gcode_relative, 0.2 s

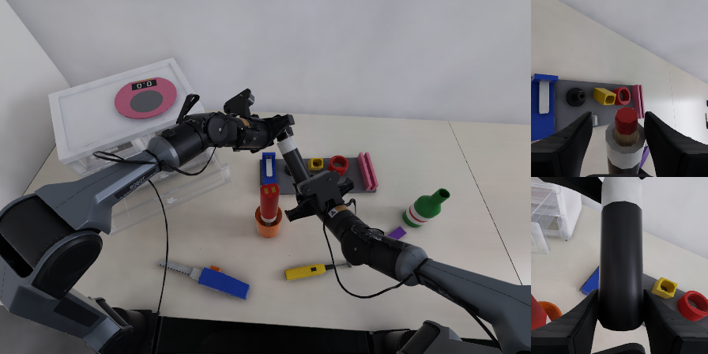R 326 -80 169, 80 39 -45, 49 -86 13, 41. L 415 -10 238, 53 -57 -63, -2 -75 66, 51. Camera 3 -2 709, 53 3 -85, 7 -100 1

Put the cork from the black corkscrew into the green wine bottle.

T1 G91 G1 X0.0 Y0.0 Z0.0 A0.0 B0.0 C0.0 S0.0
T2 G91 G1 X-0.2 Y0.0 Z-1.1 A0.0 B0.0 C0.0 S46.2
